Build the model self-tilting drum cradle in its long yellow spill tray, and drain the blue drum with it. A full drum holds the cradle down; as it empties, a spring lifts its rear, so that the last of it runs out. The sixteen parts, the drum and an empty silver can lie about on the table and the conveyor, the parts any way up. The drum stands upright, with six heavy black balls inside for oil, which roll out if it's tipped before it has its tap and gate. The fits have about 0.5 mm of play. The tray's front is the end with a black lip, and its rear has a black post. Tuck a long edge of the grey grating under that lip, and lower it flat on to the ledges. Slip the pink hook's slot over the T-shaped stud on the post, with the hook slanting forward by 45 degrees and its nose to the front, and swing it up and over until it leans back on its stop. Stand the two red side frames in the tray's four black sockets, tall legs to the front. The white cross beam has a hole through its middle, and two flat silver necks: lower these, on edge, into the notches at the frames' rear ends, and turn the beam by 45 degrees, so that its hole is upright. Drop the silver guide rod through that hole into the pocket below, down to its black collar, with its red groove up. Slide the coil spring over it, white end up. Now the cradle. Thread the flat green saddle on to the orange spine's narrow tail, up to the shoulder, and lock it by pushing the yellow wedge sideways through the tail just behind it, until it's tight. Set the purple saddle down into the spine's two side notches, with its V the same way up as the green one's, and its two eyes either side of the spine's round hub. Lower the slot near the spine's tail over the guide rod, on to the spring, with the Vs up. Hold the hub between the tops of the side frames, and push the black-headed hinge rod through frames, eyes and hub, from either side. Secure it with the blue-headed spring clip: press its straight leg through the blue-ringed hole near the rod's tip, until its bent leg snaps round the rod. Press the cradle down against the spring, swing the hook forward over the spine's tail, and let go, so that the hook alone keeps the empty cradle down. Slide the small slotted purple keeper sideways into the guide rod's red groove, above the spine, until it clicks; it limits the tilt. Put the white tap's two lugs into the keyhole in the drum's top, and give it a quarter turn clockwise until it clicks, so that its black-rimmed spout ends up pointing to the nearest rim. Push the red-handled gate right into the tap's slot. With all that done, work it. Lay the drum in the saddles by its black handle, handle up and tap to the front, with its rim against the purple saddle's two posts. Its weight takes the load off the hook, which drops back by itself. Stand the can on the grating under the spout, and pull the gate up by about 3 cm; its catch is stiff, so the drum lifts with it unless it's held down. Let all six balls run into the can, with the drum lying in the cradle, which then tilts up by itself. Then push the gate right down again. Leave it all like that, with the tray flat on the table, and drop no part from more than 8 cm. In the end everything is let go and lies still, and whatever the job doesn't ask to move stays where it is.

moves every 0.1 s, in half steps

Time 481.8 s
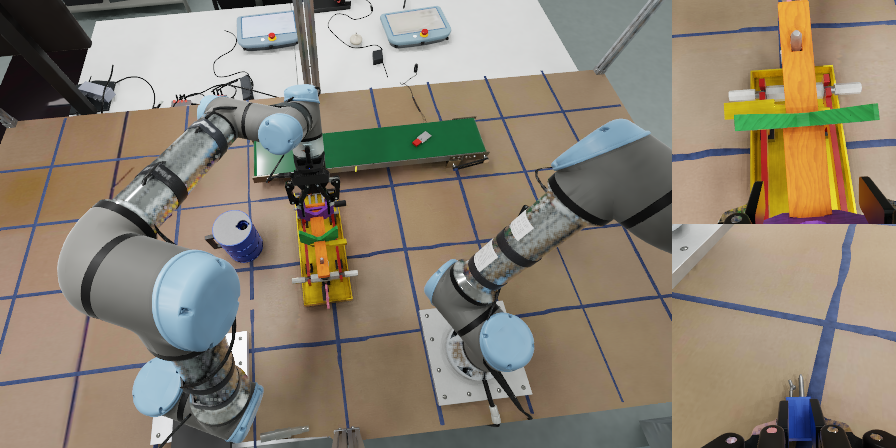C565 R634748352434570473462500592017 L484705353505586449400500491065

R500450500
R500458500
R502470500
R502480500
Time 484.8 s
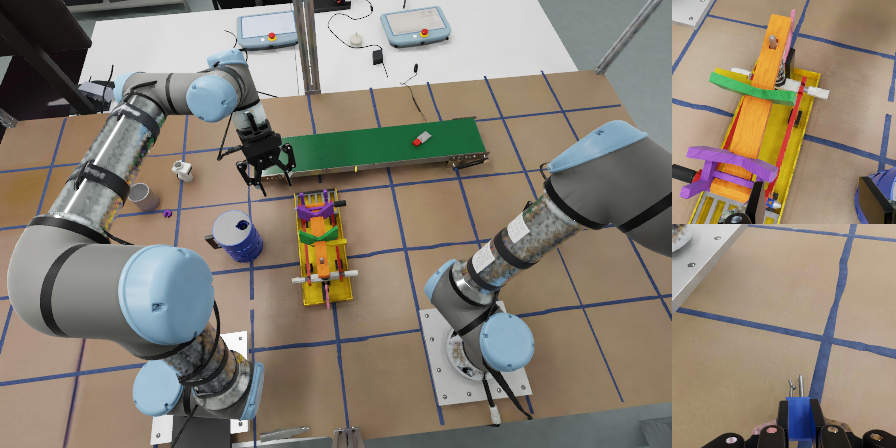C565 R634742352435571473462500592017 L460687362522584451410499457065

L365514566500474500500
L279522591500458500500
L303522578500464500500
L244526579500454500500
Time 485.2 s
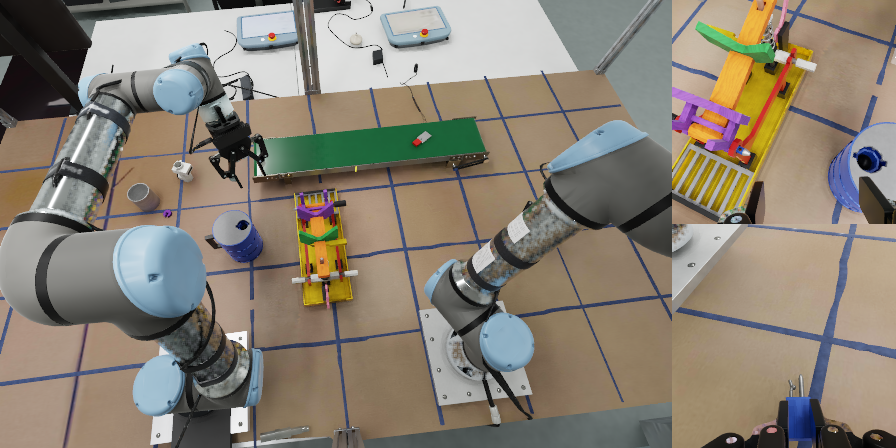C565 R634742352435571473462500592017 L440688371529584455416499445065

L306520552500466500500
L250524547502456500500
L210528532502450502500
L260524520502458502500
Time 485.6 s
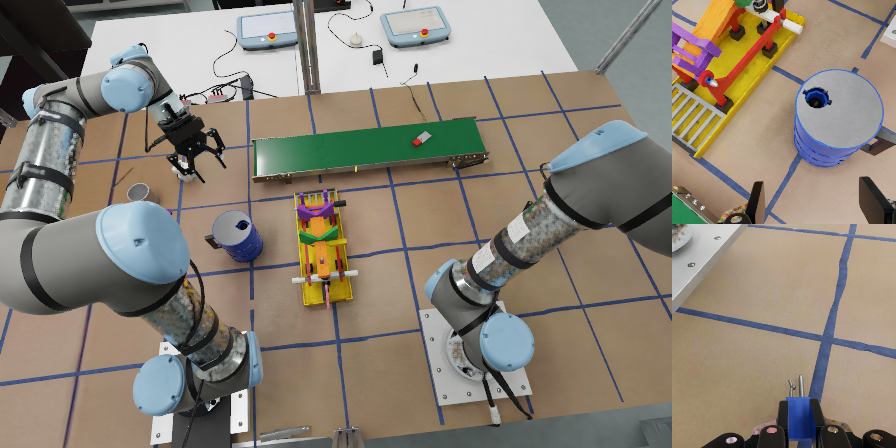C565 R634742352435571473462500592017 L411691377536585461427499431065

L242524504500456502500
L260524488500460502500
L297520483500466500500
L353516484500476500500
